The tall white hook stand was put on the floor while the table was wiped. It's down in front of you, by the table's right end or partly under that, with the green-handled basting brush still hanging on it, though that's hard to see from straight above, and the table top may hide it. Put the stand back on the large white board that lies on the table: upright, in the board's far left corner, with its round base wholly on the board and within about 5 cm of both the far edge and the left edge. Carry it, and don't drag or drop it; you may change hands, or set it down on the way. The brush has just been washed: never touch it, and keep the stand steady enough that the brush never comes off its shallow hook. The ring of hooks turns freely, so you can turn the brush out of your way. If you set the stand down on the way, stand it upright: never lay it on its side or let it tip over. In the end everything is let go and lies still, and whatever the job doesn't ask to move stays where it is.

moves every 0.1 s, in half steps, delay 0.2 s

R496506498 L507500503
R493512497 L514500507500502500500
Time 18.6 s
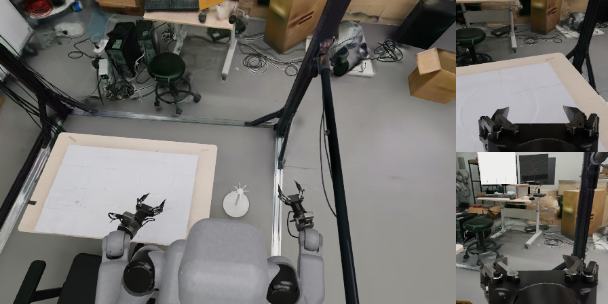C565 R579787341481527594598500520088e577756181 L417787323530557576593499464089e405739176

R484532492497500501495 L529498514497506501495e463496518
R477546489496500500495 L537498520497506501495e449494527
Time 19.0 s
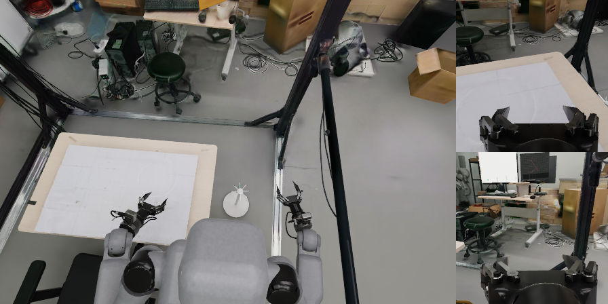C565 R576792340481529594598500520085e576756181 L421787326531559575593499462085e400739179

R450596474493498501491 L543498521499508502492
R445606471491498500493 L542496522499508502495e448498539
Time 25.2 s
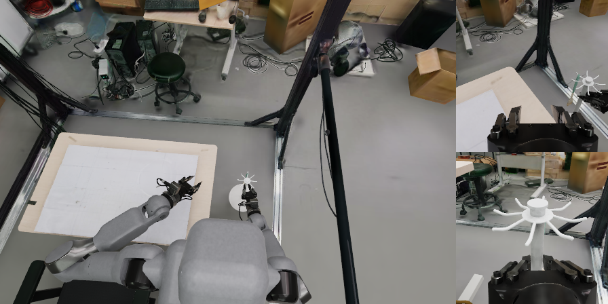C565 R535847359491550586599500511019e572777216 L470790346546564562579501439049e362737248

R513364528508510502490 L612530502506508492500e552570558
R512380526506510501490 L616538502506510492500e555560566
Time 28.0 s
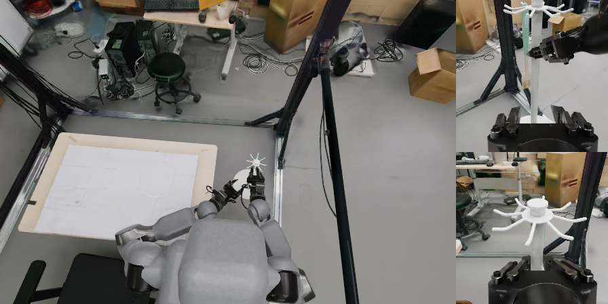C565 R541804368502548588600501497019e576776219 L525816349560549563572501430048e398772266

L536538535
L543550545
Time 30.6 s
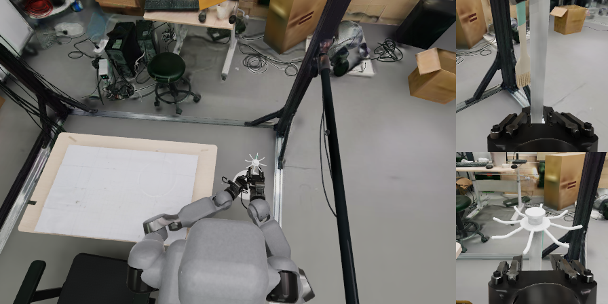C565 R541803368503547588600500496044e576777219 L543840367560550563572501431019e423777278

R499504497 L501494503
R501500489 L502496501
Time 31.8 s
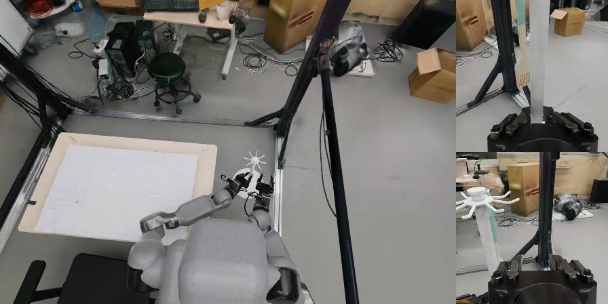C565 R560801356528541587595500470044e574773206 L542833368560550563572501431019e419775280

R564502486506526496500 L481372511
R544502492504518497500 L479358512504498497490
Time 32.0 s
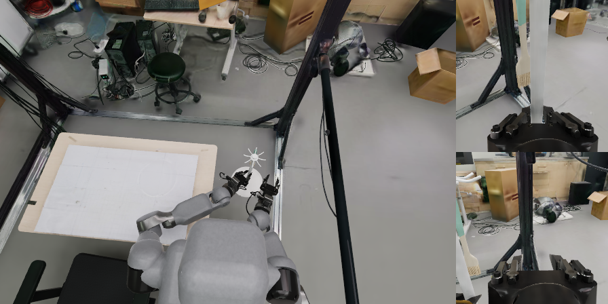C565 R571801353542538583589500455044e570775205 L539821369559551563573501431019e415774281

R527502495503512499500 L473354514
R513498500e514498509 L467356513501498498490
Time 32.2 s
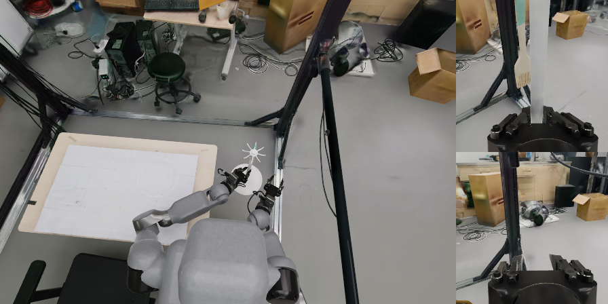C565 R576802352548536580586500449044e567776205 L536808370558551563573501432019e412772283

R506500501e523496509 L458358513501496498490e469468532
R501498503 L440374514504494497490e444446544
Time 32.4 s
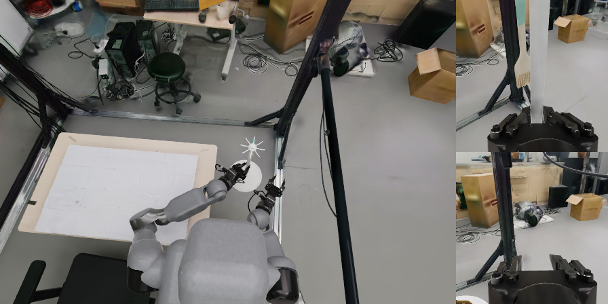C565 R577802352550536579585500447044e567776206 L534798371558551563573500432019e411771284

L427390514504494500490
L404416512504490502490
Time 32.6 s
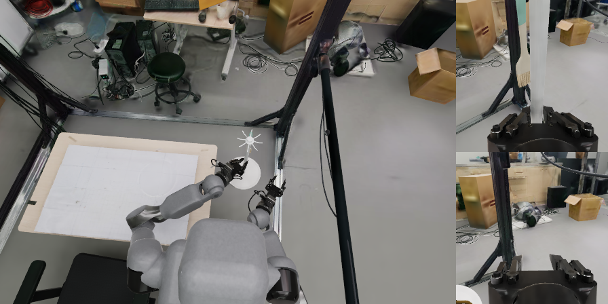C565 R577802352550535579585500447044e569775207 L528781372558550565575499434019e405765288

L392426508504488502490e413440496
L375450507502486501490e402436473
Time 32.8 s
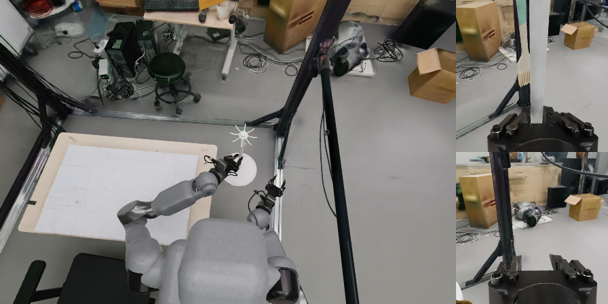C565 R577802352550535579585500447044e569775207 L519773373555550567577499437019e397759290

L365462509504484502490
Re513496504 L358482505502484501490
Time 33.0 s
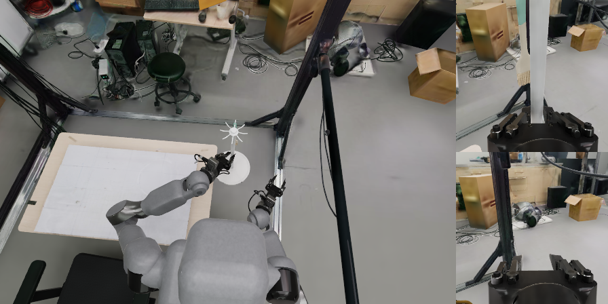C565 R578802352550535579585500447044e569775207 L507767374552550570580499440019e388753288

Re515496505 L358496501499484502490
L355504502499482502490e405404426
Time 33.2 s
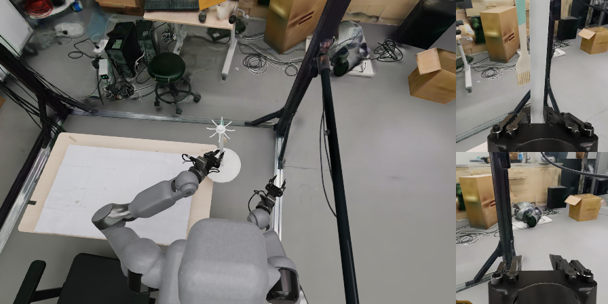C565 R578802352550535579584500446044e570775207 L496765375549549572583500444019e380749284

L354504504501482503490e413390423
L353506501500484504490
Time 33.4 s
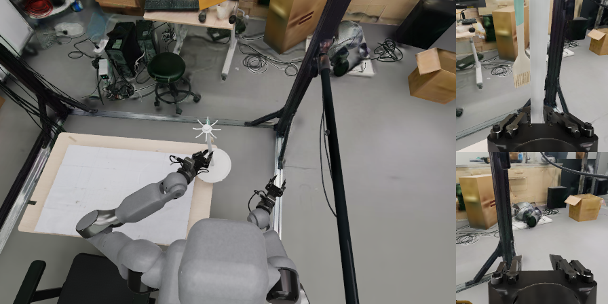C565 R578801352550535579585500447044e571775207 L482764375545549575586499449019e371741276

L353508501498484504490
L352504503498482504490
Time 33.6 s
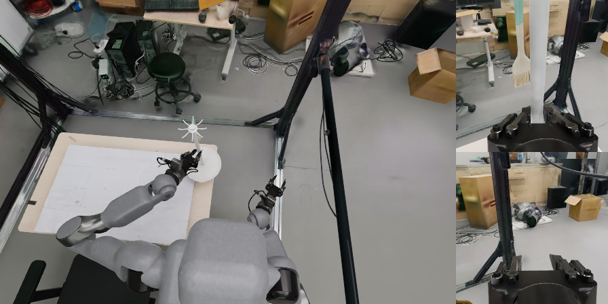C565 R578801352550535579585500447044e571775207 L464764375539549578590499455019e361726266

L351506502498482504490
L348508503500482504490
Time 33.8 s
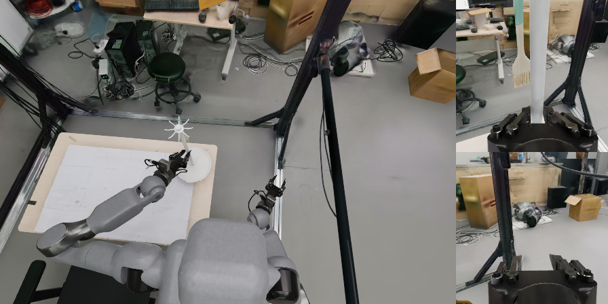C565 R577802352550535579585500447044e571775207 L450764375535549580592499461019e356713259

L345508504500480504490
L346510502498480504490
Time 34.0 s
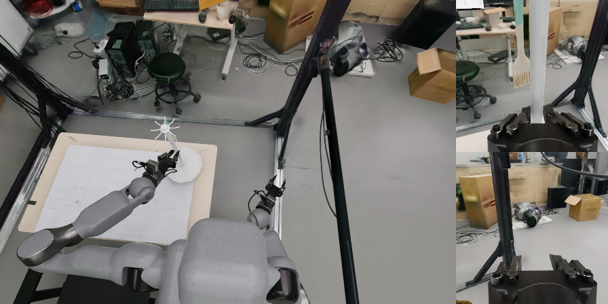C565 R578802352550535579585500447044e571775207 L436763376530548582594499466019e354700253

L344512501496482505490
L342510502497482505490e523390489
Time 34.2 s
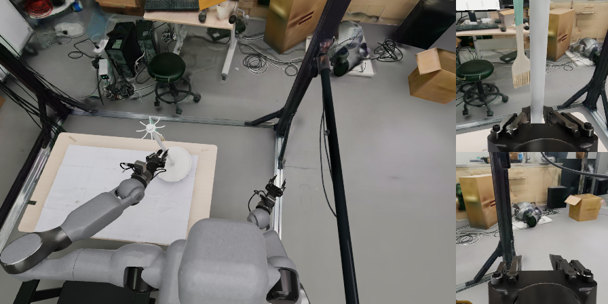C565 R578801352550535579585500447044e571775207 L422763376525548584596499472019e354687249

L341506504500480504490e526406497
L344508503497482505490
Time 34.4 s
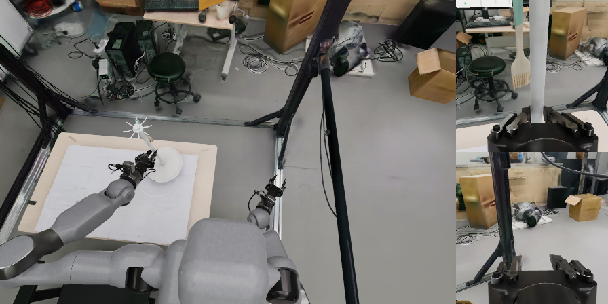C565 R578801352550535579585500447044e571775207 L407764376520548585598498478019e356677247

L344508501498482504490
L337504502498480504490
